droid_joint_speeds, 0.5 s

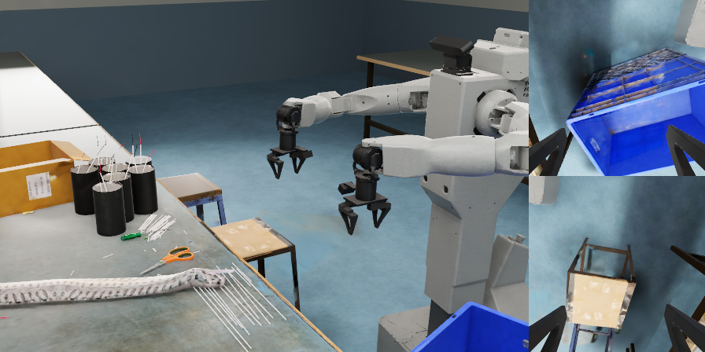R joints -73 -46 69 93 16 -25 99, 622 -188 156, 1 0 -100, 94 33 1, 89. L joints 99 60 -102 -97 8 43 83, 596 305 156, 0 0 -100, -99 -13 0, 89. Torso joints -393. Base. Camera 1406 1666 878, -33 -88 -34, -94 35 0

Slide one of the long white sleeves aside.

[0.00, 0.00, 0.00, 0.00, 0.00, 0.00, 0.00, 0.01, 0.00, 0.00, 0.00, 0.00, 0.00, 0.00, 0.00, 0.01, 0.000, 0.048, -0.005, 0.000]
